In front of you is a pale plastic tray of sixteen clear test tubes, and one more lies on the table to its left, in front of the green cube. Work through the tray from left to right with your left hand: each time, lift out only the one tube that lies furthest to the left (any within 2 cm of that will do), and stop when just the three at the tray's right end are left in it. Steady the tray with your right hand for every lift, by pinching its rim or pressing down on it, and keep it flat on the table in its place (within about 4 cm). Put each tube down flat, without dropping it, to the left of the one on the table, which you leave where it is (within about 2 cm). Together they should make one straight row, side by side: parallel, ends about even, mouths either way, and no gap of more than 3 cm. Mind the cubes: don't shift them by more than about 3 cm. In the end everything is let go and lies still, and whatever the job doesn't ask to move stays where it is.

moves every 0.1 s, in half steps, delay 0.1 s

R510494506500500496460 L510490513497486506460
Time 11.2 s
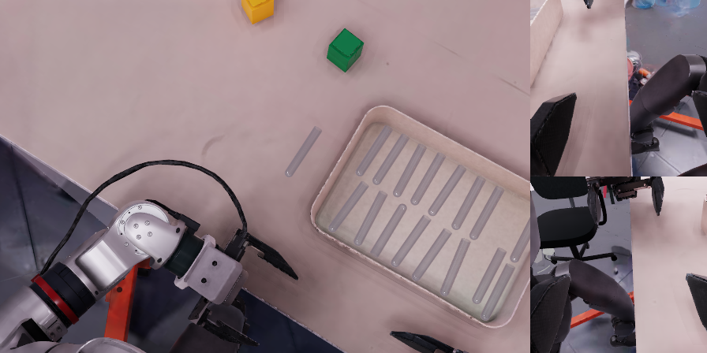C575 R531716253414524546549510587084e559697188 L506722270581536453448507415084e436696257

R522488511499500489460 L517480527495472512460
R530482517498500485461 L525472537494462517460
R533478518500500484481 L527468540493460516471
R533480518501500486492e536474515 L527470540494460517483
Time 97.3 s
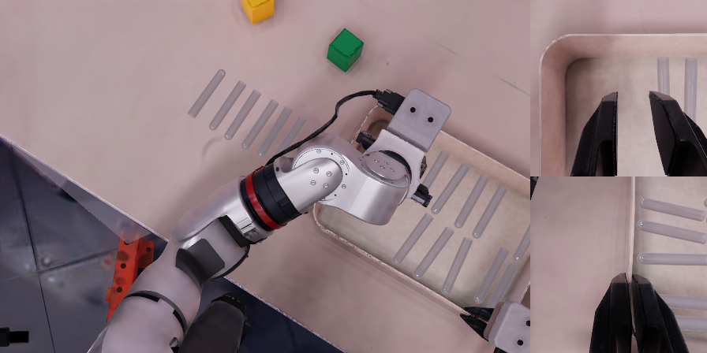C575 R558719269436564542545487588004e577683205 L545718315538582543584488447022e488691286

L529506486501504502500
L526504485
L526504485e523500487
L524504486503506501500
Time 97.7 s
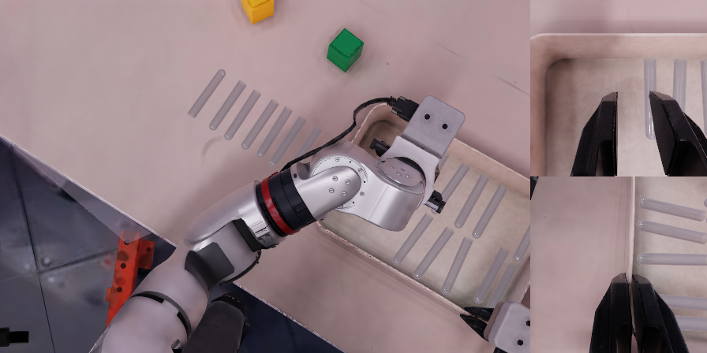C575 R558719269436564542545487588004e577683205 L548719314538582542584488447022e491690285

L520500491503506501500
L516502491
L523500487
L521498488503504498500
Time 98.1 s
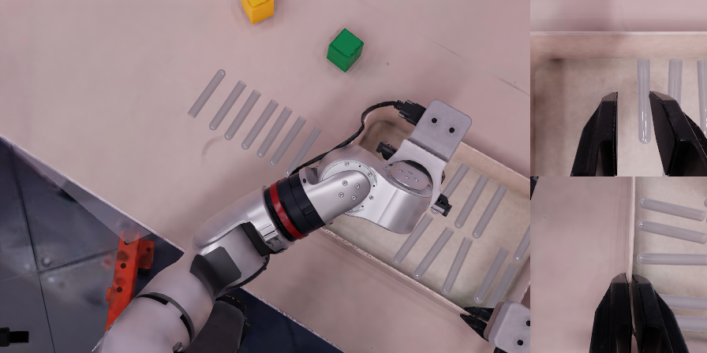C575 R558719269436564542545487588004e577683205 L550721313537583542584489447022e493690284

L516496491504504500500
L513494490504506500500
L512494489503506501500
L512494489503506501500
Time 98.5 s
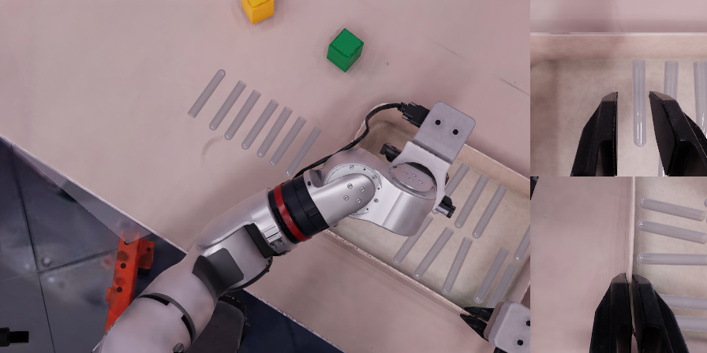C575 R558719269436564542545487588004e577683205 L551721313537583542584489448022e494690283

L512494489502506499500
L512494489503506498500
L512492489503506498500
L513492490504506500500
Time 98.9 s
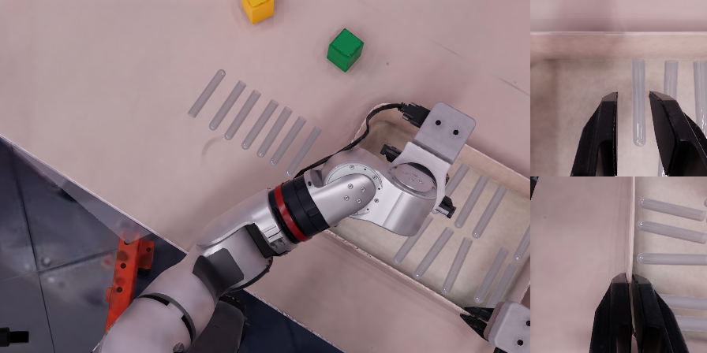C575 R558719269436564542545487588004e577683205 L551721313537583542584489447022e494690283

L510494490503506501500
L510496490503506501500
L510494490503506501500
L510494490503506501500
L510494490503506501500
L511494491503506498500
L511494491503506498500
L511494491
L510496492
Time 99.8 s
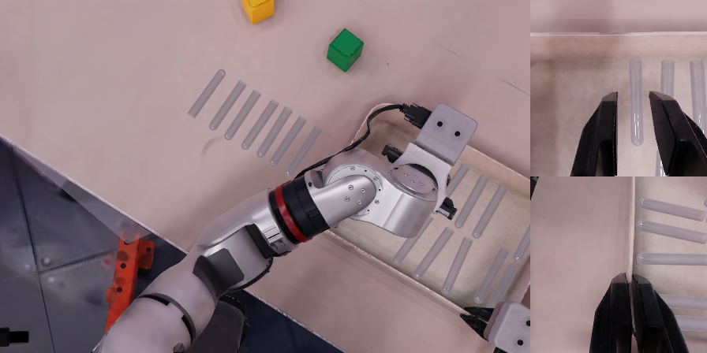C575 R558719269436564542545487588004e577683205 L551721313538582542584489447022e494690283

L508496493
L507494492503502501500
L505492488
L506500490
L509506488
L509520491
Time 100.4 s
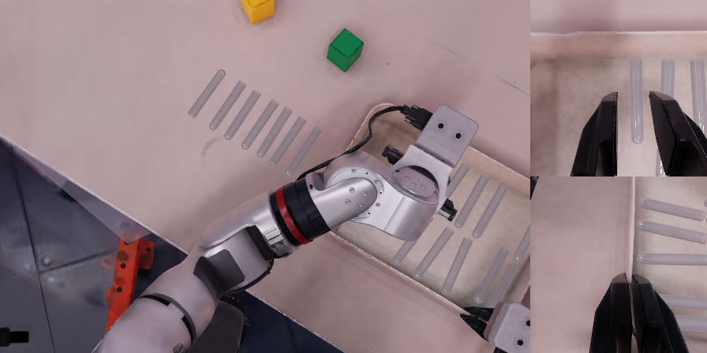C575 R558719269436564542545487588004e577683205 L551721312537582543584490447022e494690283

L509530491
L506532494
L504530495
L505522493
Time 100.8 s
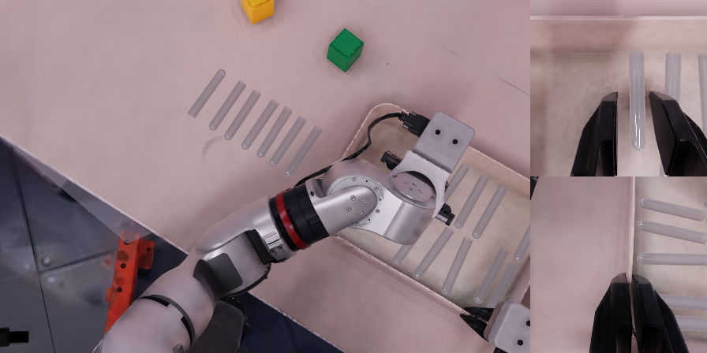C575 R558719269436564542545487588004e577683205 L551725312538582543584489447022e494692282

L503518494
L503512494
L502512492
L501512490499502503477
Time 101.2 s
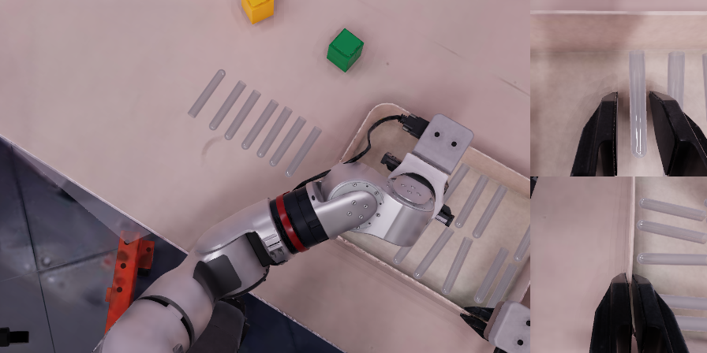C575 R558719269436564542545487588004e577683205 L552727312539581544584489447022e493692282

L500512491499502503477
L500510488498502501489
L502510487498504501489
L502510487498504501489
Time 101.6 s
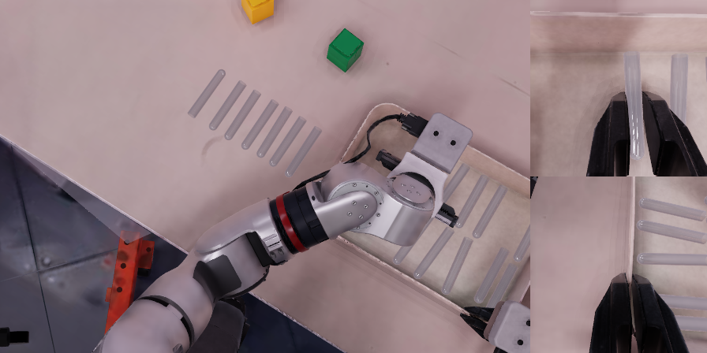C575 R558719269436564542546487588004e577683205 L552727313538581544584489448011e493692282

L500474488
L497438490
L501436490
L507454492
